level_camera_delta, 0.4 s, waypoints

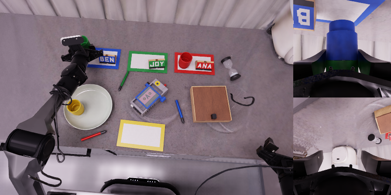R 407 570 49, 42 64 65, -84 0 54, 84. L -257 678 483, -10 51 86, -99 4 -14, 53. Camera 762, 1 94 35, 100 -1 0

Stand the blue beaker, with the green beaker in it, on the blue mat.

R499500501500500500501 L491530497494497505459
